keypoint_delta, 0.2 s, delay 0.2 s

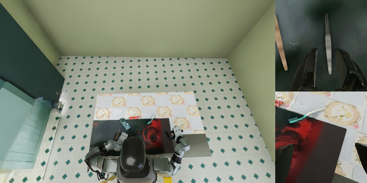R 262 1010 236, -34 59 73, 92 3 40, 82. L -119 1135 157, 14 95 28, 89 0 -45, 25. Camera 1156, 0 87 50, 100 0 0

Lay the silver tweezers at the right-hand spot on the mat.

R500500500 L493476504506499503493499506
